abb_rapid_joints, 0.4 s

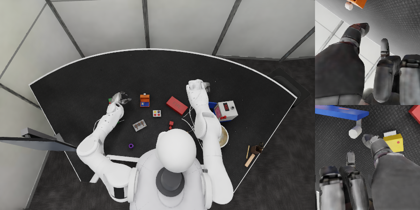R joints 99 3 -76 19 -20 39 -38, 624 -263 146, -32 -38 -86, -77 64 0, 32, tips -53 -76 197, -49 -116 196, -28 -79 95, -8 -80 88, 11 -86 81. L joints 58 -54 19 69 -66 -17 -21, 604 324 100, 43 -53 -73, 69 72 -11, 32, tips -50 79 191, -49 120 192, -26 85 90, -5 87 85, 13 92 75. Camera 33 53 1293, 40 2 -92, 6 -100 0
T_ROB_R: MoveAbsJ [99.1,2.7,-75.6,18.8,-19.8,39.5,-37.6], vmax, fine, tool0;
T_ROB_R: g_MoveTo 31.8;
T_ROB_R: Set_thumb [-52.9,-75.9,196.6];
T_ROB_R: Set_index [-49.4,-115.6,196.2];
T_ROB_R: Set_middle [-28.1,-78.8,94.7];
T_ROB_R: Set_ring [-7.6,-80.5,88.4];
T_ROB_R: Set_little [11.3,-86.4,80.9];
T_ROB_L: MoveAbsJ [58.5,-54.0,19.2,69.0,-66.5,-16.5,-20.8], vmax, fine, tool0;
T_ROB_L: g_MoveTo 31.7;
T_ROB_L: Set_thumb [-49.8,78.6,190.8];
T_ROB_L: Set_index [-48.8,119.9,191.7];
T_ROB_L: Set_middle [-26.5,84.6,90.4];
T_ROB_L: Set_ring [-5.0,87.2,84.6];
T_ROB_L: Set_little [12.7,92.1,75.1];

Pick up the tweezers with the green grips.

T_ROB_R: g_MoveTo 34.1;
T_ROB_R: Set_thumb [-52.5,-76.7,196.4];
T_ROB_R: Set_index [-49.1,-114.8,196.0];
T_ROB_R: Set_middle [-28.1,-78.9,94.6];
T_ROB_L: MoveAbsJ [71.5,-55.1,-2.2,73.8,-64.0,-20.5,-17.6], vmax, fine, tool0;
T_ROB_L: g_MoveTo 34.0;
T_ROB_L: Set_thumb [-49.5,79.5,190.6];
T_ROB_L: Set_index [-48.7,119.7,191.6];
